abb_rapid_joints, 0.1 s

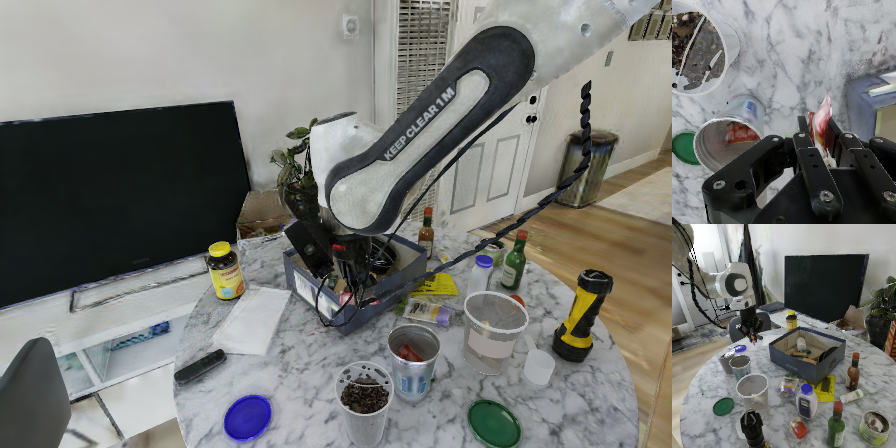R joints 30 27 -12 -110 3 134 125, 582 184 176, -5 -7 -100, 95 -32 -2, 20. Camera 229 528 591, 68 -58 -45, -66 -75 -5
MoveAbsJ [29.9,27.2,-12.2,-109.9,3.3,134.2,125.1], vmax, fine, tool0;
g_MoveTo 20.5;

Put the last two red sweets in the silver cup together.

MoveAbsJ [30.6,19.0,-12.5,-123.1,2.7,141.2,123.8], vmax, fine, tool0;
g_MoveTo 0.3;
